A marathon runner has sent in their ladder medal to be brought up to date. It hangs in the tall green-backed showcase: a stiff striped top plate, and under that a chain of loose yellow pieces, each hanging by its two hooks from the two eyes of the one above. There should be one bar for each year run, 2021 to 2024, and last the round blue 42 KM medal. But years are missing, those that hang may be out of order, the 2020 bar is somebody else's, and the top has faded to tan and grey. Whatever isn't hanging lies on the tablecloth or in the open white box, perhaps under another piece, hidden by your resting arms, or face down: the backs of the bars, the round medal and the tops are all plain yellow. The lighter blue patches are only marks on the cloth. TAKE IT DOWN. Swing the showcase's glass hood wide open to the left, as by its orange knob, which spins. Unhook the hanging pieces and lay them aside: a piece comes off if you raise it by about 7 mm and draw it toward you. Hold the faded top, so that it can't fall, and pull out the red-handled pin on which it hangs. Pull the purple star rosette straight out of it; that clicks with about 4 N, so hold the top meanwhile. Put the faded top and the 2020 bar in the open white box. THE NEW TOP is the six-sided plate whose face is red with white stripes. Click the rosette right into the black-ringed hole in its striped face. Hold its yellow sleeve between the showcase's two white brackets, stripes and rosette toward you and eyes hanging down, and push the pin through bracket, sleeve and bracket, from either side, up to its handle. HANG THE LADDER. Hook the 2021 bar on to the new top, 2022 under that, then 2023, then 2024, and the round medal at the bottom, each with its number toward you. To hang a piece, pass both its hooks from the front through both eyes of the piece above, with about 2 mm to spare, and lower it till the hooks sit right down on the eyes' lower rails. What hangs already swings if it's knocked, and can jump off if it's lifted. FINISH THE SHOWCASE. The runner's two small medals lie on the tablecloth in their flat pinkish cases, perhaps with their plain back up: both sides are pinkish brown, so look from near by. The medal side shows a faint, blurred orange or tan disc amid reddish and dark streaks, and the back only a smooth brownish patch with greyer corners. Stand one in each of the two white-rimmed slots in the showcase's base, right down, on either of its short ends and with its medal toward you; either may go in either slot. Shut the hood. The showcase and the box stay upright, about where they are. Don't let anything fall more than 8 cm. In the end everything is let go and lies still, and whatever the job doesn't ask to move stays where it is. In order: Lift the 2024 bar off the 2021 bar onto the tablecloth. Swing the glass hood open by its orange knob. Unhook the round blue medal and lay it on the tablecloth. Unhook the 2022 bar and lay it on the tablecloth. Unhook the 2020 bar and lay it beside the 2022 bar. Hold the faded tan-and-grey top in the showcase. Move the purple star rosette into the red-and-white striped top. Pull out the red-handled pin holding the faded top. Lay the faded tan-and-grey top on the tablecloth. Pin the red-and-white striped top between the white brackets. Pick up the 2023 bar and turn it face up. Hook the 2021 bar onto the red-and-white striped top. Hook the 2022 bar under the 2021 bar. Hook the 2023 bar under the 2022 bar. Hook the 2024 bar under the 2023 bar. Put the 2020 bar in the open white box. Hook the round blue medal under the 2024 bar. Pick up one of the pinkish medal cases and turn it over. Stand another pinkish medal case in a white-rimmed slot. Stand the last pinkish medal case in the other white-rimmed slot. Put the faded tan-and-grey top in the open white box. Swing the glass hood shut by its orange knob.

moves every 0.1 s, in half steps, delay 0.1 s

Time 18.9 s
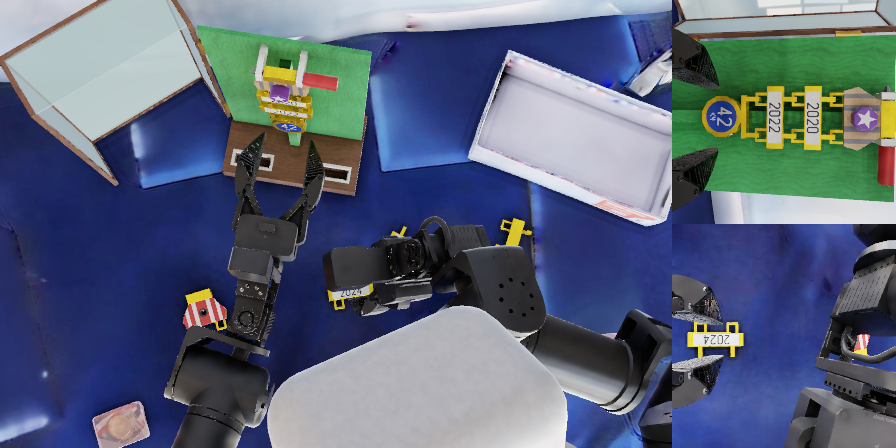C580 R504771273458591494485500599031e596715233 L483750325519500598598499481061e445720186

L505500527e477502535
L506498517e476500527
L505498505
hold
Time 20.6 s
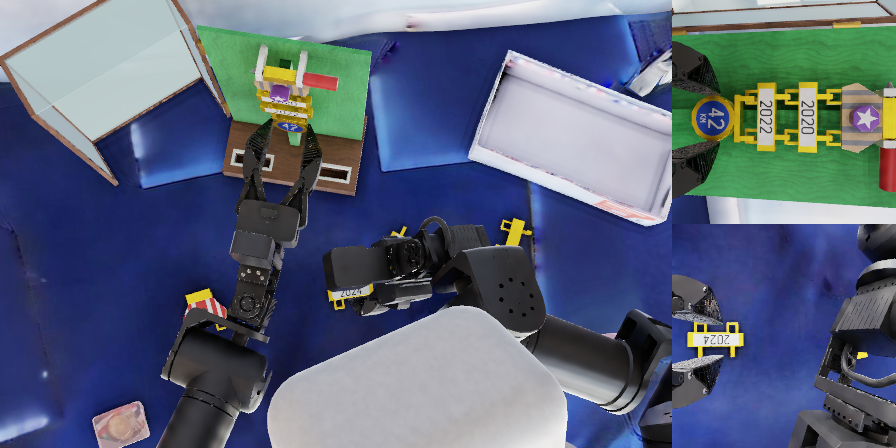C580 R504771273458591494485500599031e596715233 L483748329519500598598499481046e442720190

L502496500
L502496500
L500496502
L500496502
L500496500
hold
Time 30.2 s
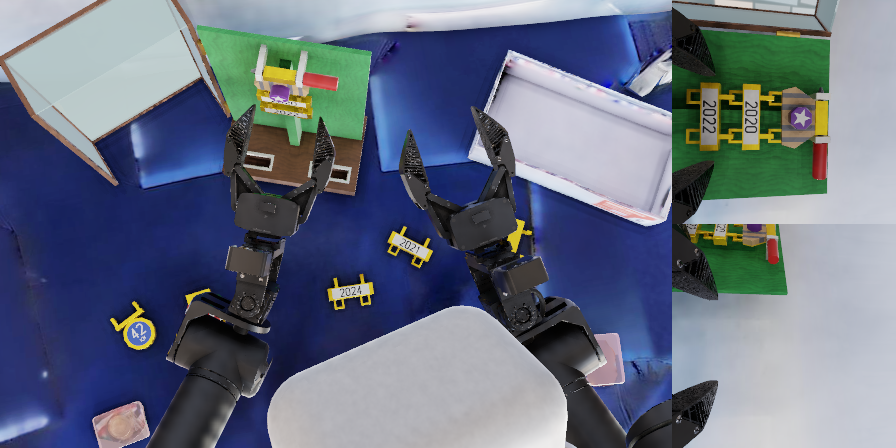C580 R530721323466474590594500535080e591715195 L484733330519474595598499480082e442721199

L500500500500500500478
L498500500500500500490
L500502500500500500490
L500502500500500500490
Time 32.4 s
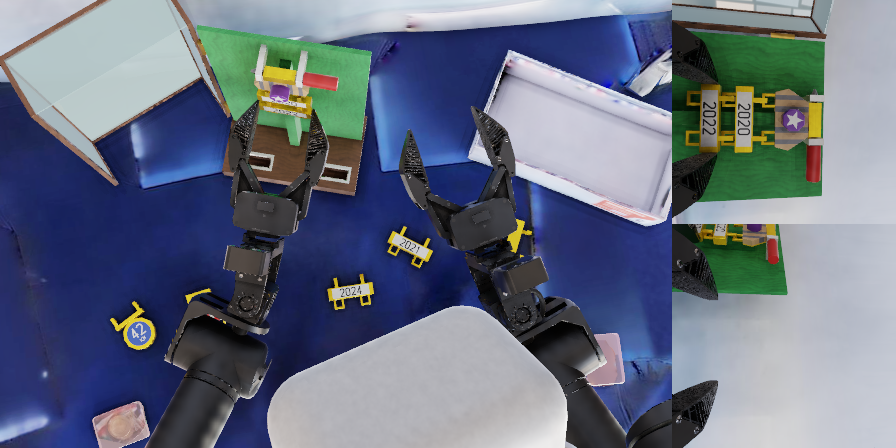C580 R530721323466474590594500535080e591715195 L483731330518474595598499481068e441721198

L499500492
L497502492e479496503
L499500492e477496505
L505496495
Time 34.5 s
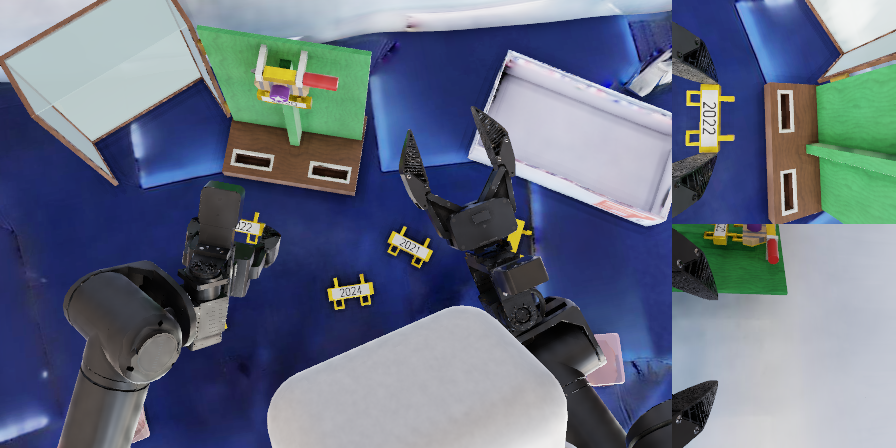C580 R530721323466474590594500535080e591715195 L464771296507586550598503481068e426716198

L468562464453500508490e483488585
L475580477469502506490e476484549
L485560492487502504490
L501532494
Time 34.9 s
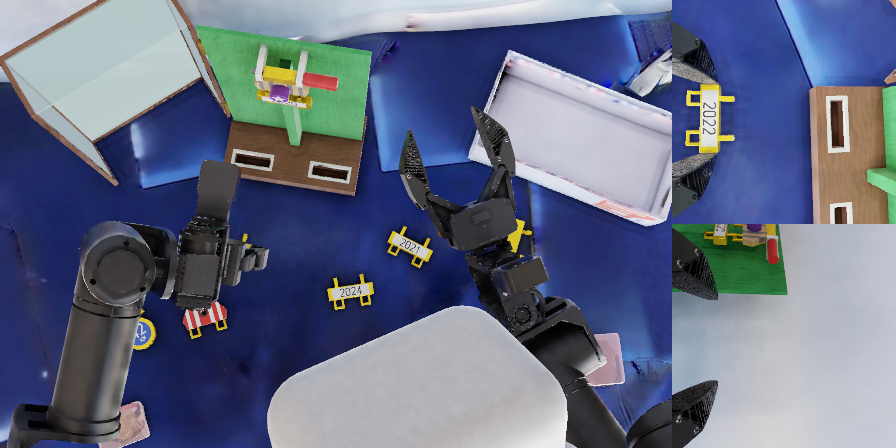C580 R530721323466474590594500535080e591715195 L459783290503596527598503480068e426716211

L502514500e480490501
L500506498e482492502
hold
hold
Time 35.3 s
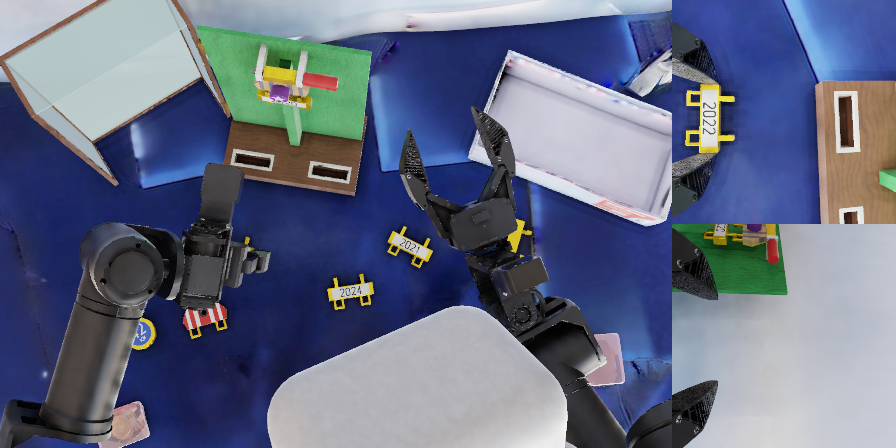C580 R530721323466474590594500535080e591715195 L459786290503597526598503480068e423714212

hold
hold
L498500500500498500516
L500500500500500500516
L500500500500500500513
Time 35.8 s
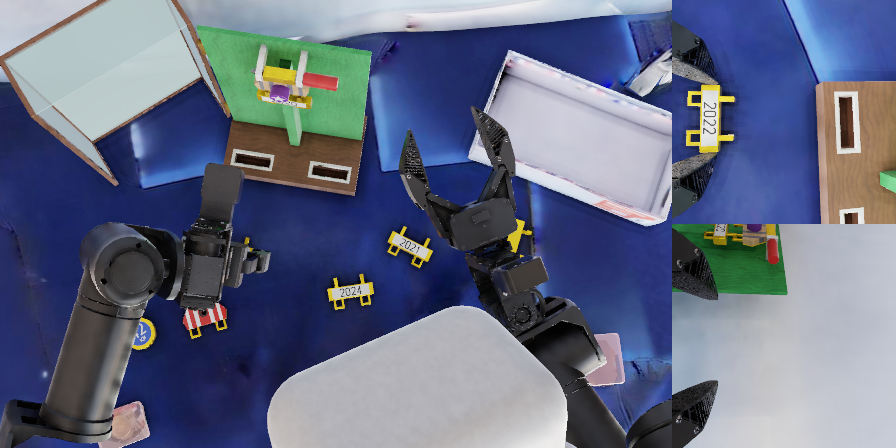C580 R530721323466474590594500535080e591715195 L459786290503597526598503480073e423714212

L500500500500500500506
hold
hold
hold
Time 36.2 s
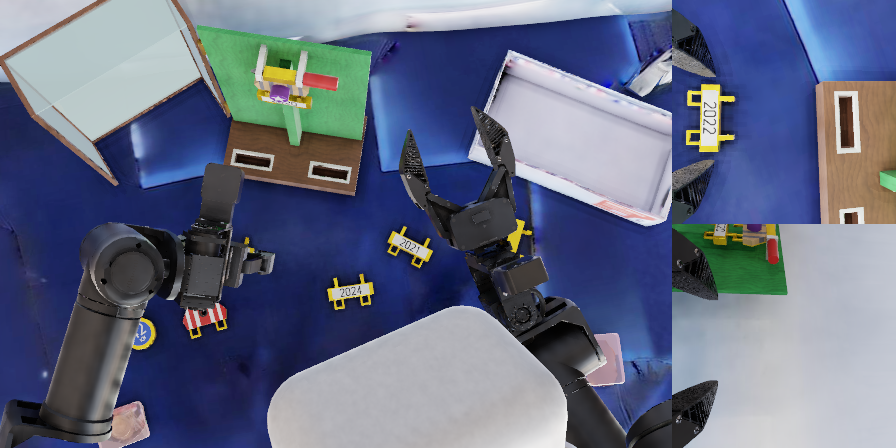C580 R530721323466474590594500535080e591715195 L459786290503597526598503480082e424714212

hold
L500472500
L500444500
L514424532525500495500
L527416560548500490500e457484454
L542420566560500485500e439474424
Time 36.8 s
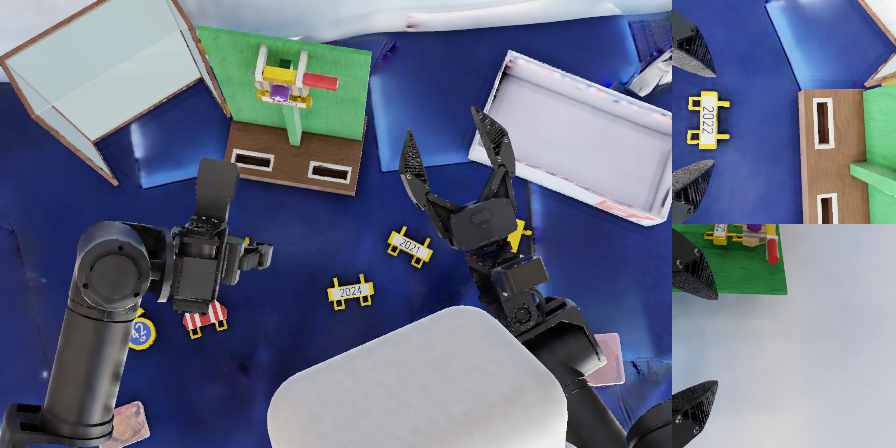C580 R530721323466474590594500535080e591715195 L460774294504593536598503481082e423714209

L538436565568502488500
L552440551568504486500
L553440543566506486500
L552438535567506484500
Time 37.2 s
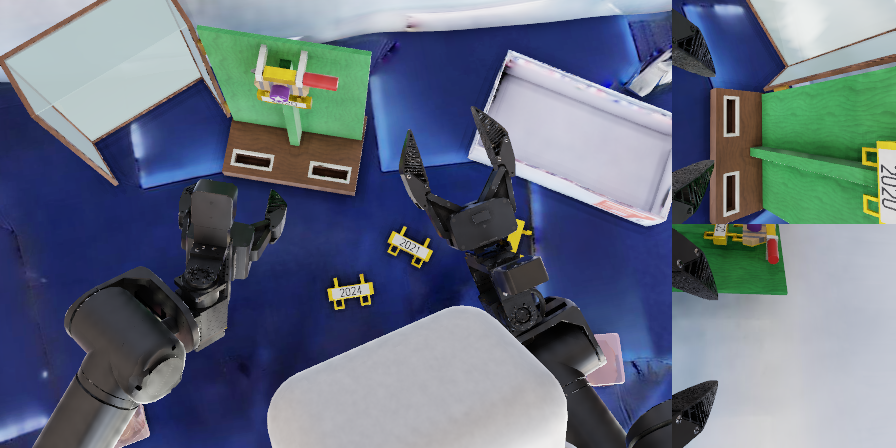C580 R530721323466474590594500535080e591715195 L467757312511561578599503483082e415710193

L545440530565504484500
L544442522563502484500e555524465
L540436521565502484500e576538486
L536438515565502484500
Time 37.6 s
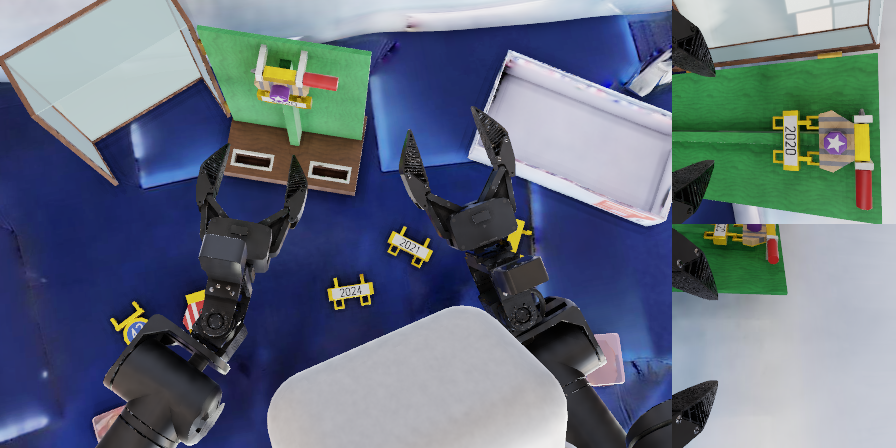C580 R530721323466474590594500535080e591715195 L476740320518512598598502482082e421712185

L530438514563500484500
L525452511548500488500
L517466508535502492500
L507484505517500496500
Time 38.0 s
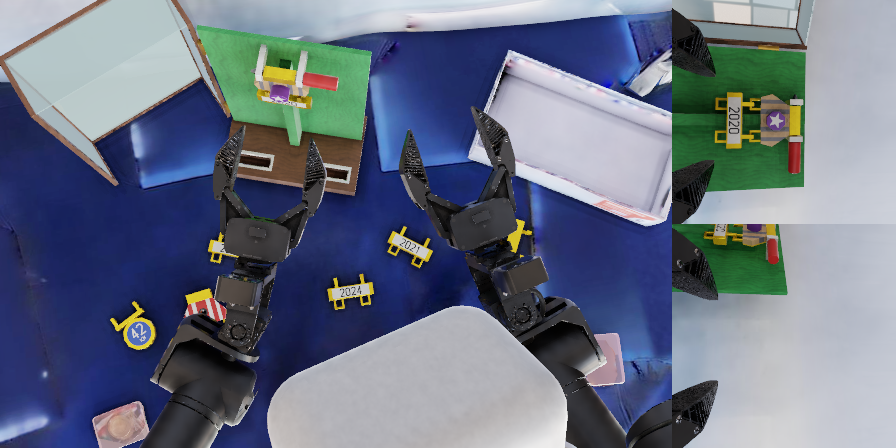C580 R530721323466474590594500535080e591715195 L481727321518470594598500481082e435719191

L505500505
L504500501
hold
hold
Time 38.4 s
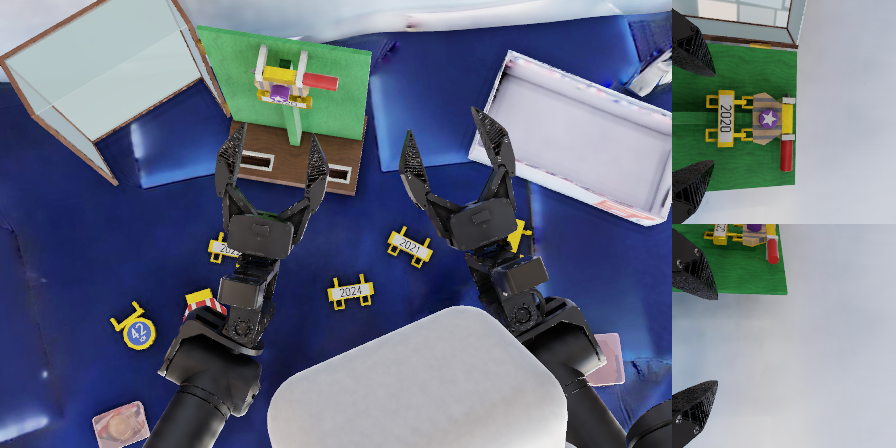C580 R530721323466474590594500535080e591715195 L482726322518466592598500481082e438720195

L508492519
L511484538
L511480542
L509484537
L505492521e493500521
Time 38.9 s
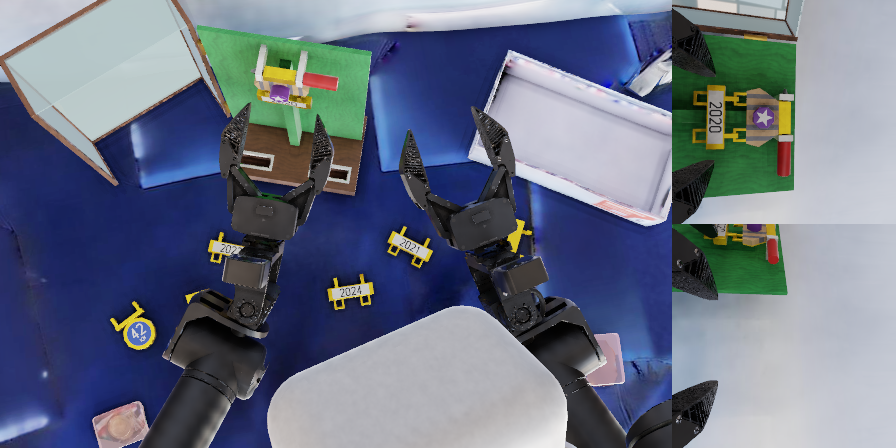C580 R530721323466474590594500535080e591715195 L483723329517466592598499481082e439721199

L501496506e491498511
hold
hold
hold
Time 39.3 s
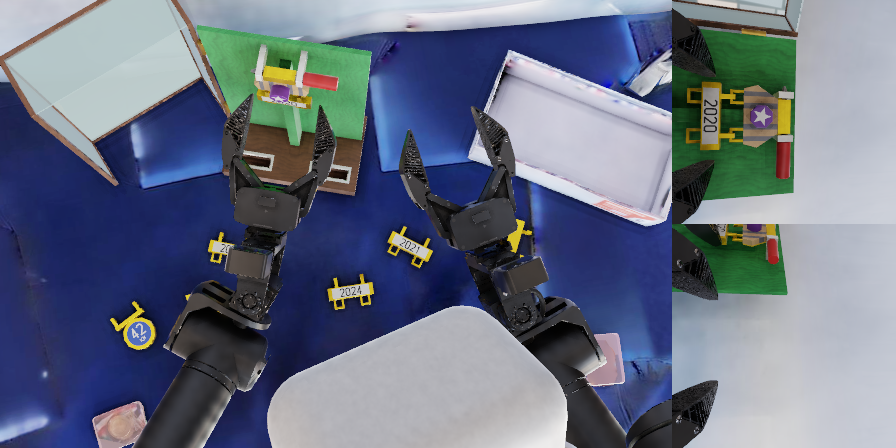C580 R530721323466474590594500535080e591715195 L484723330517466592598499481082e439721201

hold
L500498500500502500474
L500498500500502500474
L500498500502500500479
L500498500500500500490
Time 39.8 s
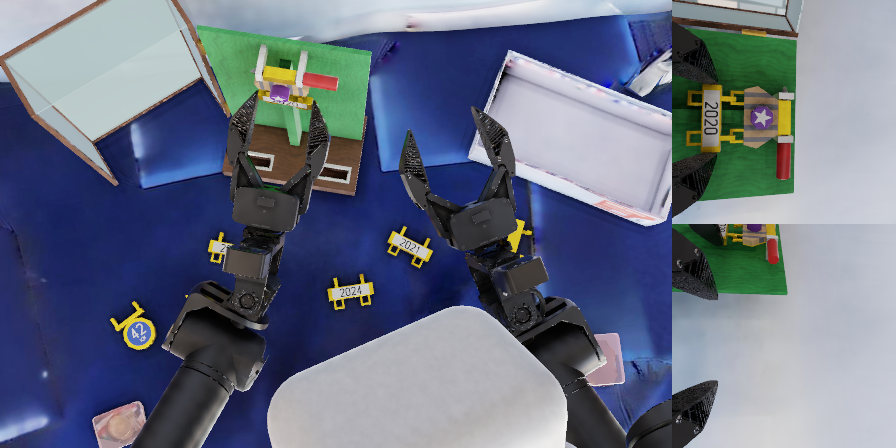C580 R530721323466474590594500535080e591715195 L484723330518466592598499481068e438720201

L500500500500500500490
L500498500500500500490
L500494500
L498486500
